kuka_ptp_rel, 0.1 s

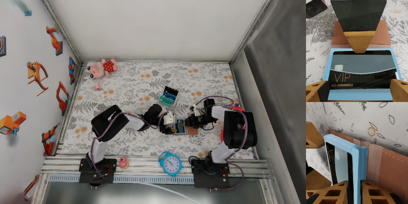R joints -1 97 42 -38 -46 -5, 234 -192 22, -3 72 -70, 2 -70 -72, 11. L joints -51 119 54 30 33 22, 235 -125 28, 2 -88 -47, -100 -2 0, 65. Camera -118 -12 946, 48 2 -87, 2 -100 -1

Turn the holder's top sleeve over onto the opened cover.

R: PTP_REL {A1 -0.04, A2 0.03, A3 0.01, A4 -0.04, A5 -0.14, A6 -0.07}
R: GRIP(0.0)
L: PTP_REL {A1 0.07, A2 0.00, A3 -0.14, A4 0.20, A5 0.12, A6 -0.02}
L: GRIP(66.2)
